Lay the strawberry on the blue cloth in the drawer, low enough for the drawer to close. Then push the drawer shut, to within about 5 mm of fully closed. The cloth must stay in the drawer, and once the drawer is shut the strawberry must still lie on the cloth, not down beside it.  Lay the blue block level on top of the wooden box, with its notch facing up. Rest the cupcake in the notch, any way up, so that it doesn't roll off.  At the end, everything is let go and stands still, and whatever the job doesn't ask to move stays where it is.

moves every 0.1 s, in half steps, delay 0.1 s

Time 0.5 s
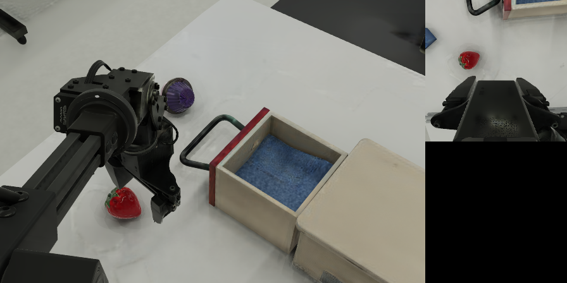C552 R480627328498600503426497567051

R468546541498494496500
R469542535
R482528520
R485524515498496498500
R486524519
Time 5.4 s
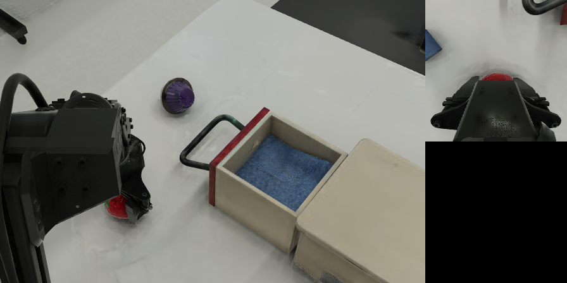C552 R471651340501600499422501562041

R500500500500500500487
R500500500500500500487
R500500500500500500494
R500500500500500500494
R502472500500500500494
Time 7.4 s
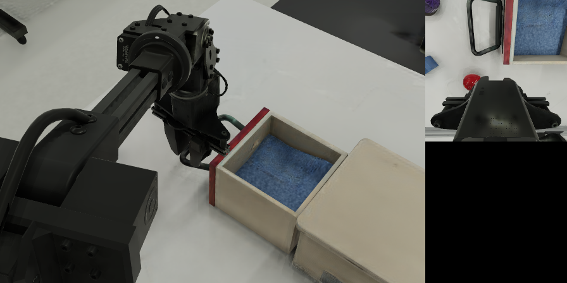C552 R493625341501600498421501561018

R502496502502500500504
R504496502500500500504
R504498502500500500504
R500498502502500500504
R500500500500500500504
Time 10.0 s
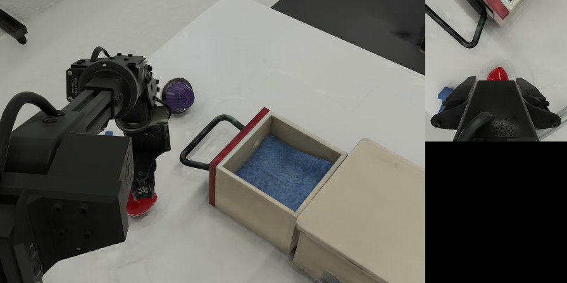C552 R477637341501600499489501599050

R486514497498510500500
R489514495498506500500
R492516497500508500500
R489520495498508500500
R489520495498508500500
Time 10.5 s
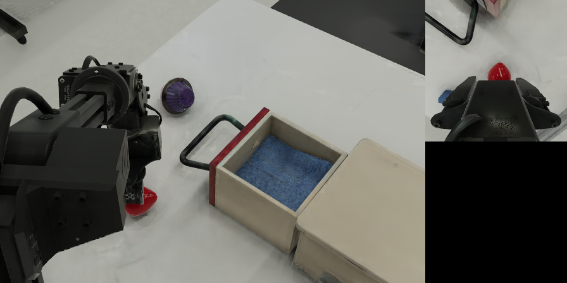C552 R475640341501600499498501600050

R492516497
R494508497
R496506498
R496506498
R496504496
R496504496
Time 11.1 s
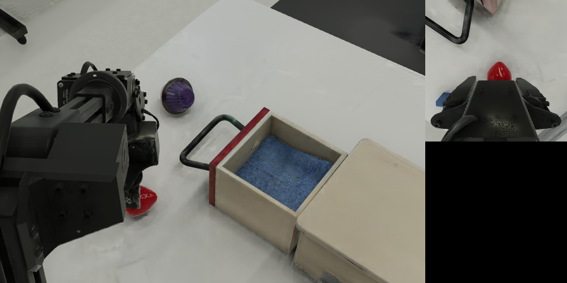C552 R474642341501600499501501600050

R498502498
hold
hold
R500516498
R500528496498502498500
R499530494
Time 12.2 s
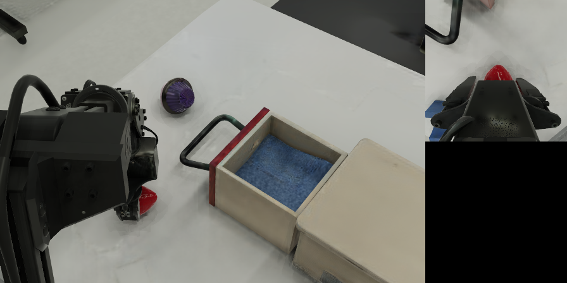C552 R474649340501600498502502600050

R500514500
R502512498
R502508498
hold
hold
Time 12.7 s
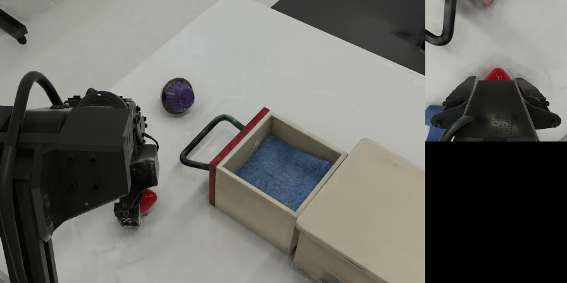C552 R474652340501600498502502600050

hold
R502500500500500500494
R502500500500500500494
R502500500500500500487
R502500500500500500487
R500500500500500500487
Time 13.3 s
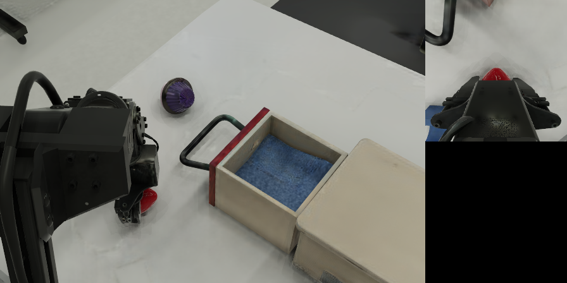C552 R474652340501600498502502600040

R500500500500498500487
R500500500500498500487
R500500500500500500494
R500500500500500500494
R502468502500500500494
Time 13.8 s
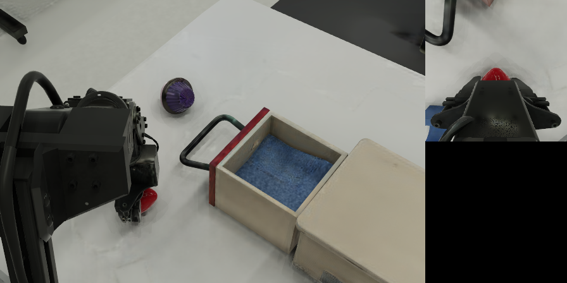C552 R474652340501600498502502600037

R504436502500498500504
R519414506502482500500
R530402515506468501500
R548410513506466501500
R561418512506466501500
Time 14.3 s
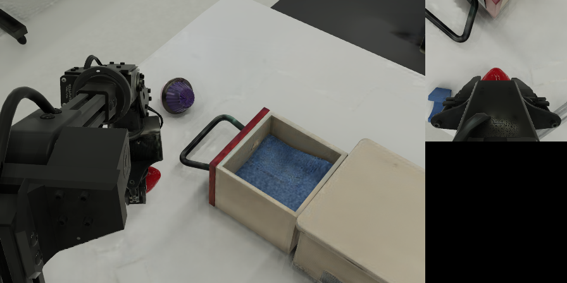C552 R476640339501600495489505599038

R569438509504470502500
R571452509506476501500
R557464504504482502500
R559470504504482502500
R569474505504474500500
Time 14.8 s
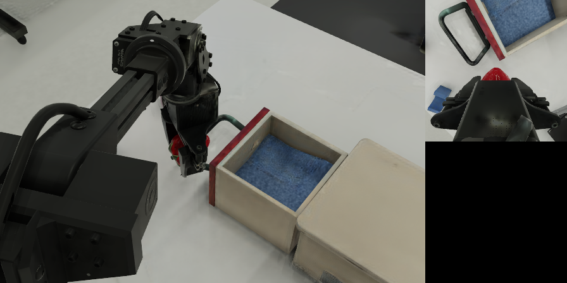C552 R492627341501600497459503591038

R563480504502480500500
R563490504502482502500
R569504503500474502500
R562506500500482502500
R552524501500482502500
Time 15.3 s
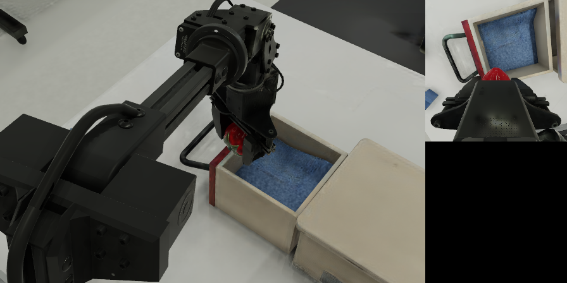C552 R509624342501600500439501579038

R549538503500476502500
R540540502500478502500
R526536501500486502500
R517530504502490502500
R511528505502490502500
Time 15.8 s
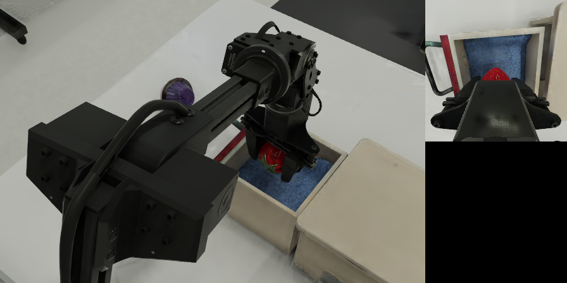C552 R518633342500600498425502566038

R506524503502492502500
R504516502
R502512502
R502512502
R500516500
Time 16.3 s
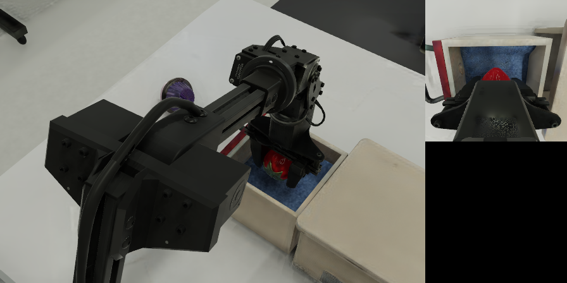C552 R519637343501600499422501562038

R500516500
R500516500
R500510500
hold
hold
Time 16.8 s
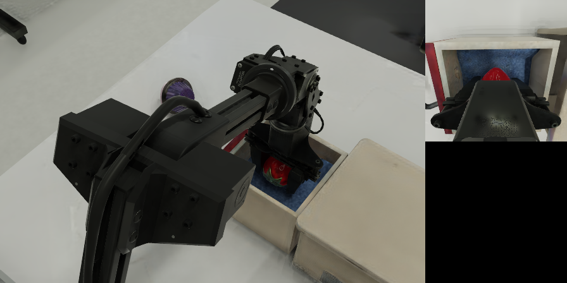C552 R519640343501600499422501562038

hold
hold
R502498500502500500514
R500500500500500500508
hold
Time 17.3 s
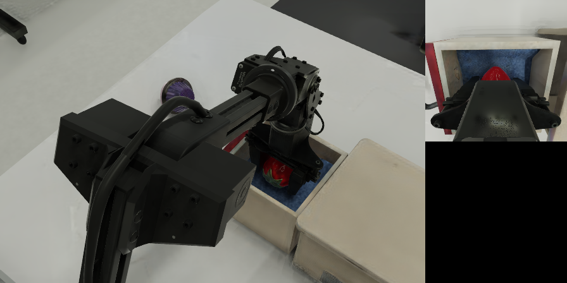C552 R519641343500600500422500562041

hold
hold
hold
hold
R498470504
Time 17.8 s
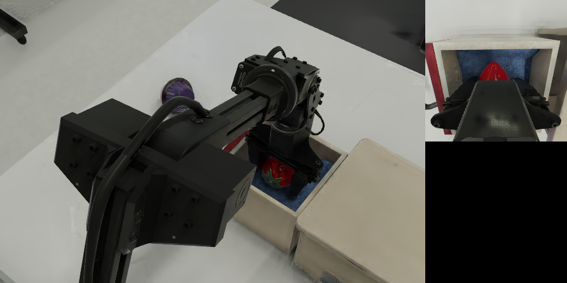C552 R520641343500600500422500562046

R496444504
R485420515
R473402529
R456428542506498497500
R445462550506496497500
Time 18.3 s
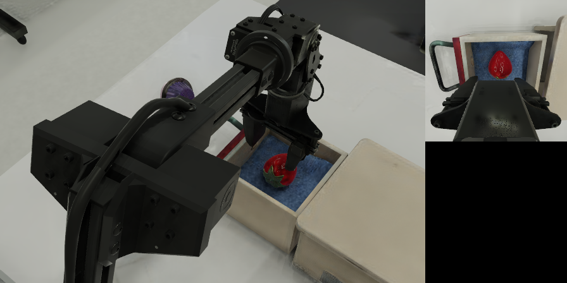C552 R516627345499600498422500563046

R446482545
R446500545
R444516546
R444526542
R446528541
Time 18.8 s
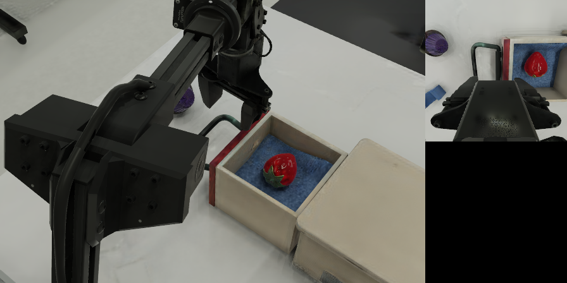C552 R504625356500600501422499563046

R444530544
R450530541
R452538539
R455548537
R459548534
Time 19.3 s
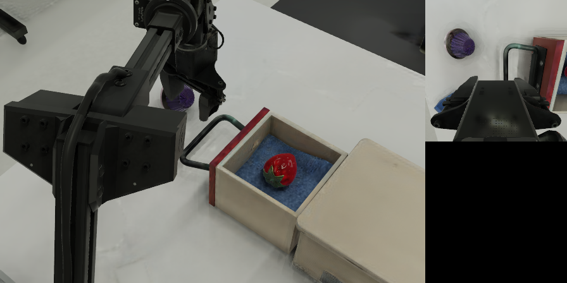C552 R493631365500600500422500562046

R470556523
R478564518
R500548502
R517528484
R530510477
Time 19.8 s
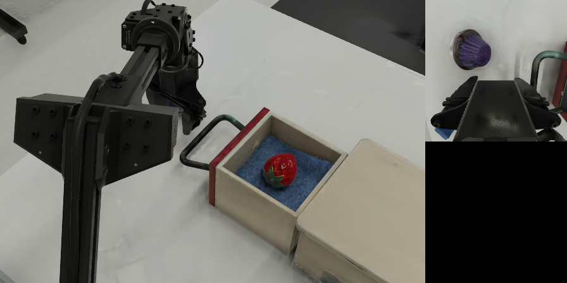C552 R487646370500600500421500562046

R539500472502500498500
R555490464
R566490455
R566494457500506500500
R568496457500506500500
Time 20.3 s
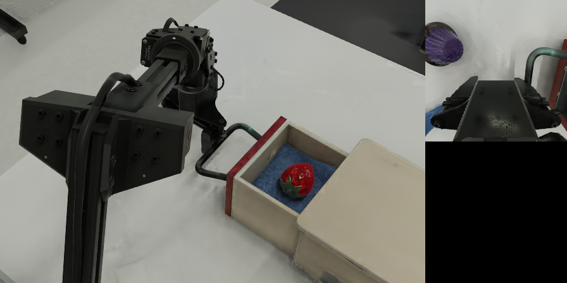C552 R495647362499600500420499560045

R566494459
R560494460
R542494474502506498500
R536496478
R534496479
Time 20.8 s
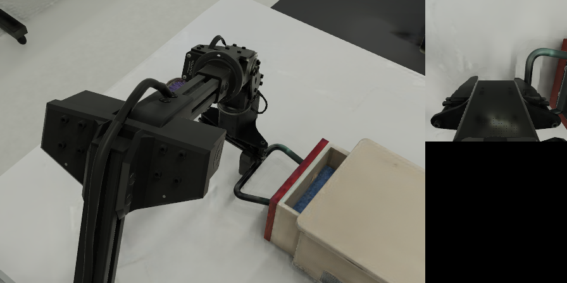C552 R506647355499600501421499562045

R534494481
R532496481
R528496483
R527494485
R523494486
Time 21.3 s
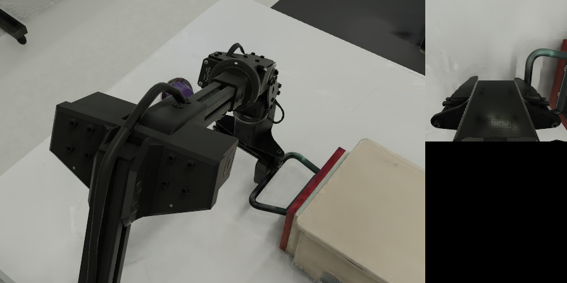C552 R510647351499600501421499561045

R523496488
R523496488
R519494490
R515496492
R514496495
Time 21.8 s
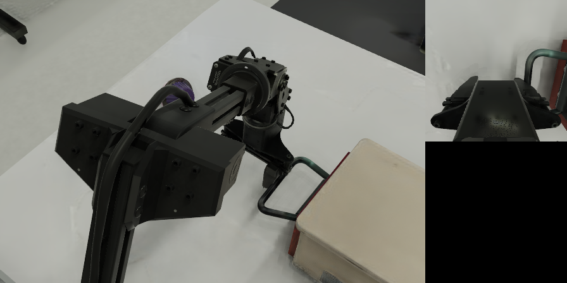C552 R512647350499600501421499561045

R512496495
R513496493
R513496493
R512496497
R510498497
R508498495
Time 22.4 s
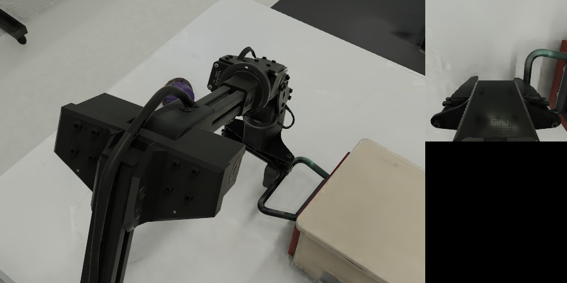C552 R513646350499600501421499561044

R506498497
R506500497
R506500497
R504500498
R504500498
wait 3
R475496509500500500507
R446492519498500498507
R453492517498500498505
R438496520500510502500
R416500524500524502500
R400498530498526502500
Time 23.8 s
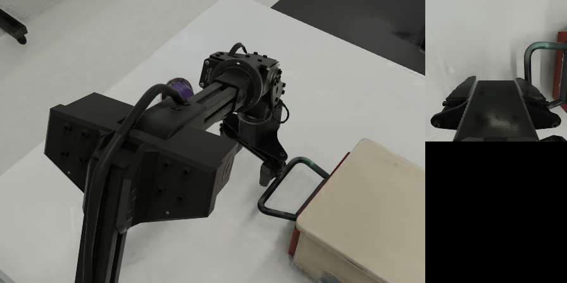C552 R510645350502600501431500572050

R398498530498524502500
R400498528500524502500
R402496528500524502500
R400496526500526502500
R400498524498526502500
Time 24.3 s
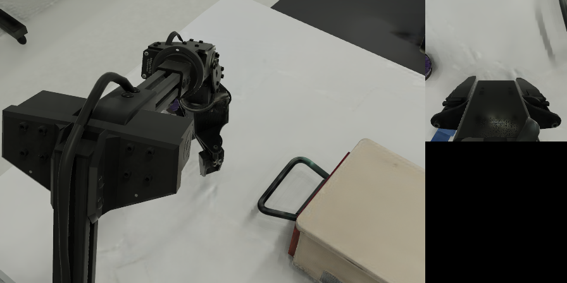C552 R493645355502600500458501591050

R400496524498526502500
R400498524500524500500
R400500522498524500500
R403504518498520502500
R421504514498510502500
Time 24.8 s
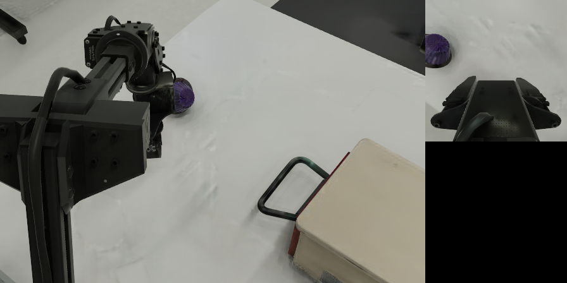C552 R477642360502600500489500599050

R433504509498508502500
R435504508498510502500
R434504506496508502500
R438506504496506500500
R446506503498502502500
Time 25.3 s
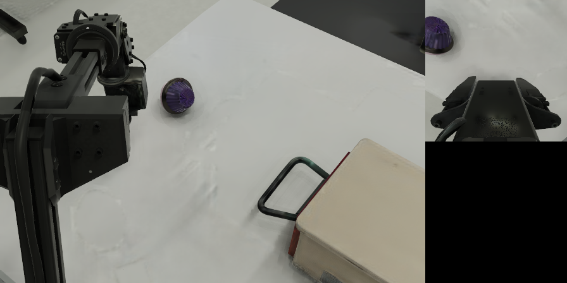C552 R470642362502600500504500600050

R450510501498500502500
R450510501498500502500
R450514501498500502500
R450514503498502502500
R450512501
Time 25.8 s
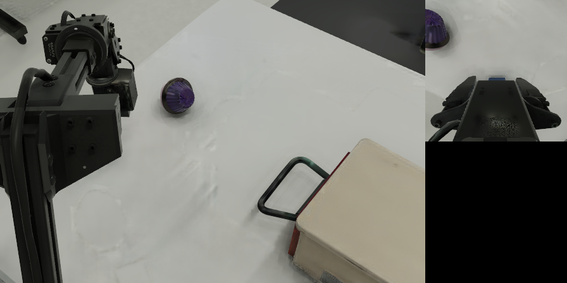C552 R466643363502600499513501599050

R456508500
R460506500500494502500
R464506498498494502500
R462506498498494502500
R462506498498492502500
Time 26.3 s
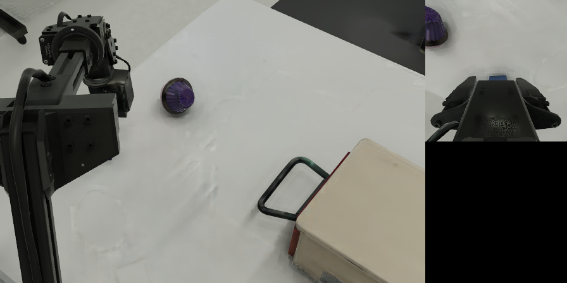C552 R465644363502600499515501599050

R462506498498494502500
R470504499
R486502497
R494502499
R496502498
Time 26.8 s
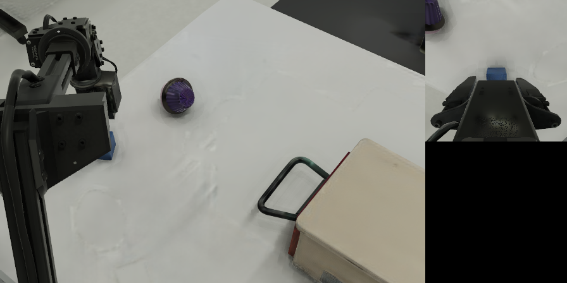C552 R461644363502600498511501599050

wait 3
R496514500
R496526496
R496528496498498502500
R498520496
R502518496
R500518496
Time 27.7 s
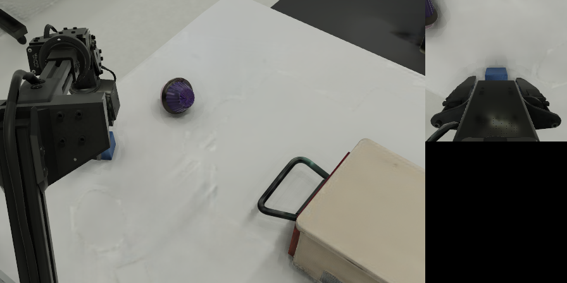C552 R460648363502600498512502599050

R500518496
R500518496
R500518498
R502516498
R500510496
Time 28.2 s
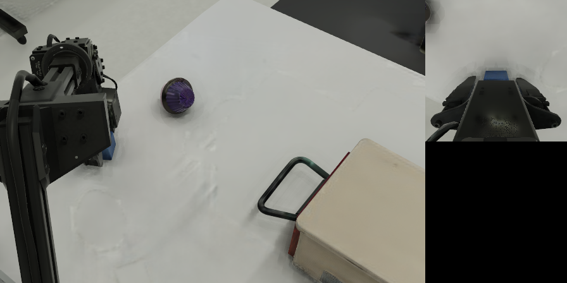C552 R460652363502600498512502599050

R502504498
hold
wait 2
R500502498500500500494
R500500498500500500494
R500500500500500500487
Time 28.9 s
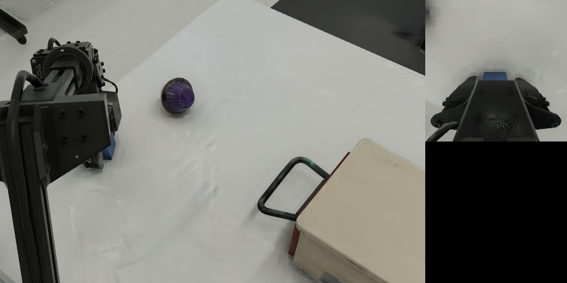C552 R460653363502600498512502599049

R502500502500500500487
R500500500500500500487
R500500500500500500487
R500500500500500500487
R500500500500500500487
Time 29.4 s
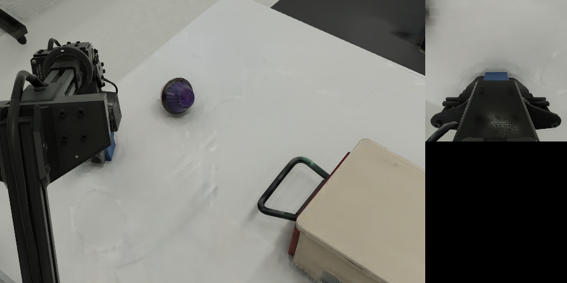C552 R460653363502600498512502599030

R500500500500500500494
R500500500500500500494
R514472495500500500494
R527448487500500500504
R542448478
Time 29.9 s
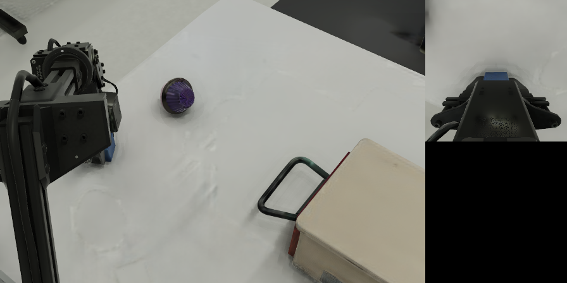C552 R460652362502600497511503599029

R558450476
R565460469
R567464469502500500500
R567464469
R567464469
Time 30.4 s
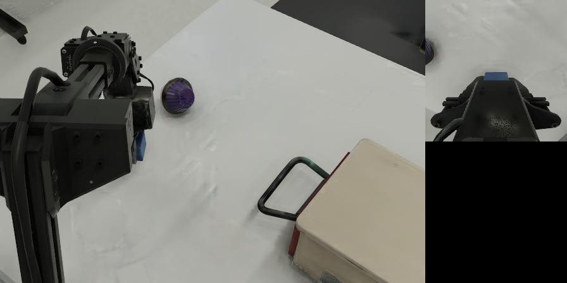C552 R474643355501600497510502600029

R544476480
R542478478
R553474471500498502500
R565466467
R544476480
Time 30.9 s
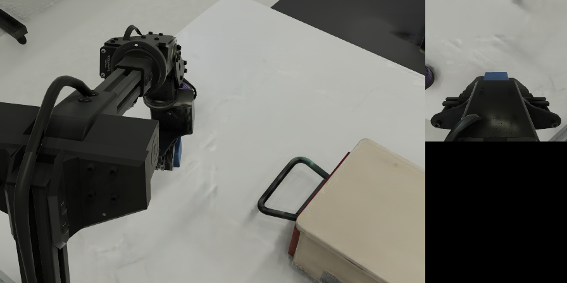C552 R484638349501600498508502600029

R542476478
R553472471
R565468467502500500500
R544478478
R542478476
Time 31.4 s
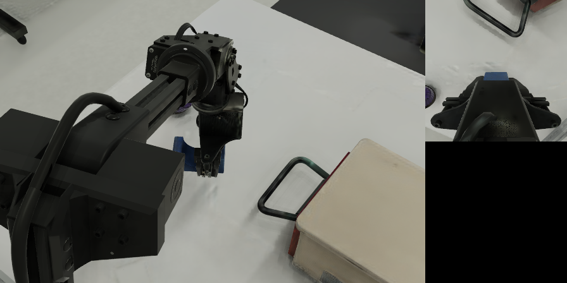C552 R499632342501600499509501600029

R553472471
R565466466
R544476478
R542476480
R554470473
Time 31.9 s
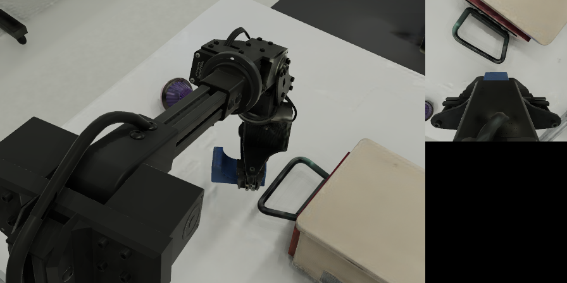C552 R509629336500600497509503600029

R565466469504500500500
R546472479
R544474480
R556472472
R565468469
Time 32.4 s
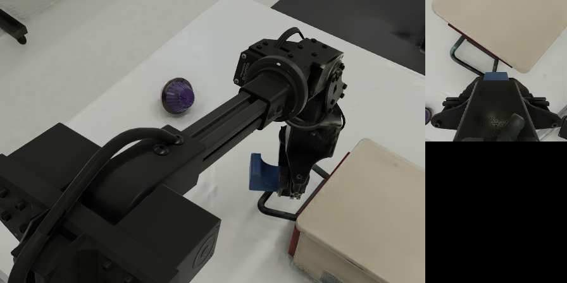C552 R521624330499600498506502600029

R546478475
R544488478
R554492473500498500500
R559492470
R538498478
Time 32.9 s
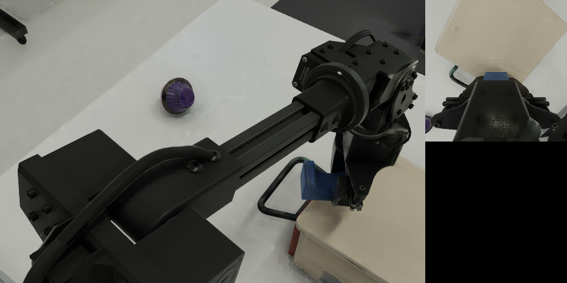C552 R534619323501600500506500600029

R525510486
R521518488
R521518490
R519516492
R514508495
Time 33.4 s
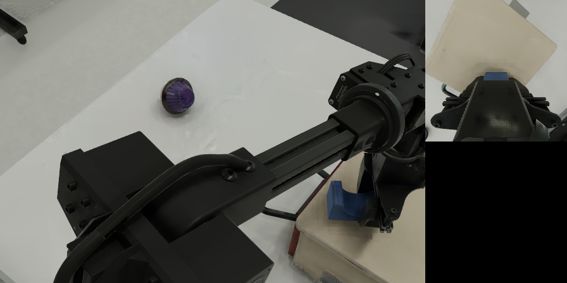C552 R539623320500600498507502600029

R510508497
R508510497
R506514497
R504514498
R504516498
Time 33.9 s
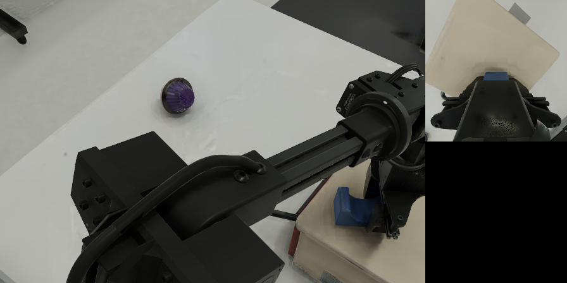C552 R541625320501600499507501600029

R502510498
R502504496
R502498496
hold
hold
R502500500502498500522
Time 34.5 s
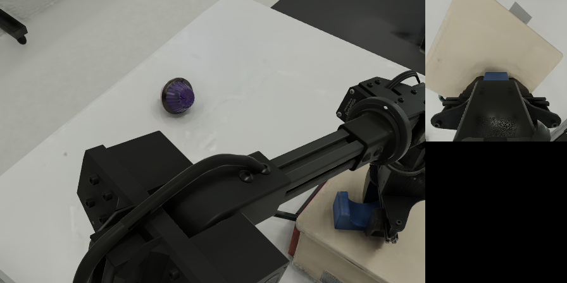C552 R541627320500600499507501600029

R502500498500498500522
R502498498500500500514
hold
hold
hold
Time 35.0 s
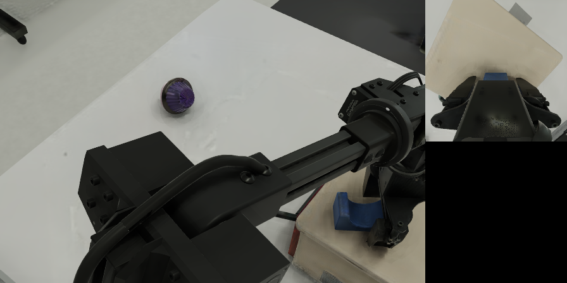C552 R541627319500600500507500600050

hold
R502470500
R502440500
R497414510500508498500
R492396519502516496500
R474430539501516494500
R457470556503510494500
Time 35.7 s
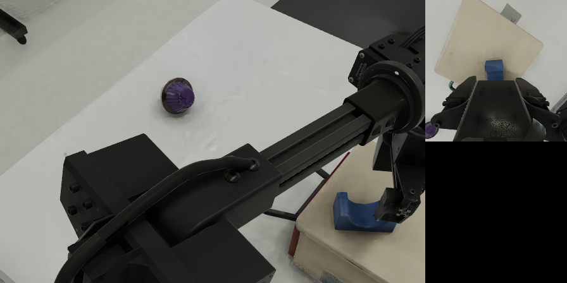C552 R540612320498600499515502599050

R448490559500506498500
R449496557500508498500
R450502559500510498500
R450504559500508498500
R450508559498508498500
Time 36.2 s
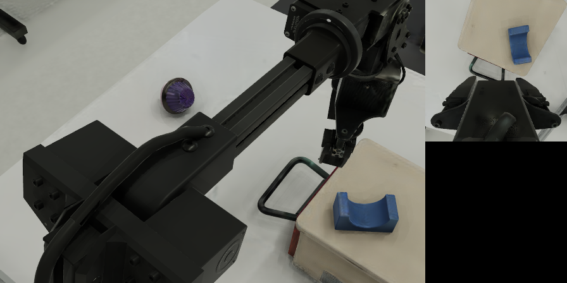C552 R528610334500600500526500597050

R450512559498510498500
R450510559498508498500
R448510559498508498500
R449510557498510498500
R449510555498510498500
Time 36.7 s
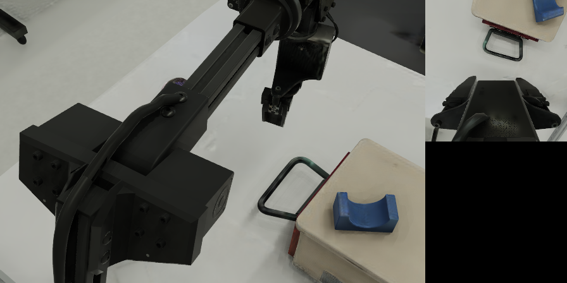C552 R516612348500600500536500593050

R449510557498508498500
R447510557498508498500
R447514555498510498500
R447514557498510498500
R447514557498510498500
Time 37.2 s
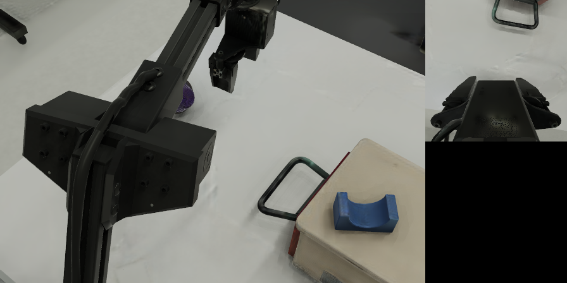C552 R504614362499600500546500589050

R449512557498510496500
R449524553498508496500
R451538551498510498500
R452542547498510498500
R471556529498510498500
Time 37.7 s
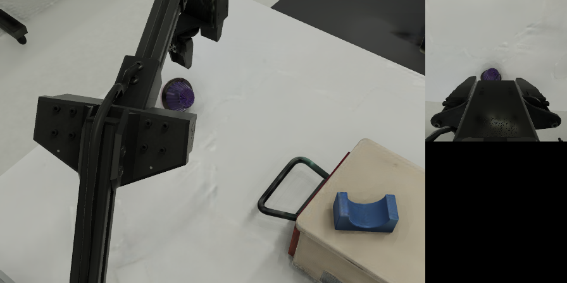C552 R493618376499600499556501583050

R483566514498510498500
R491562507498512498500
R494540501498508498500
R496534498498506498500
R498532500500510498500
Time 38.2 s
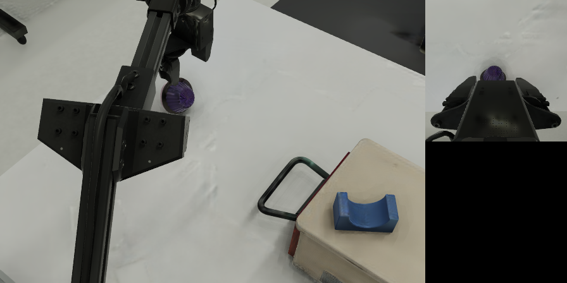C552 R489630379499600498562502578050

R498532500500510498500
R496530500498506498500
R496522500
R498520500498504498500
R498518500500506498500
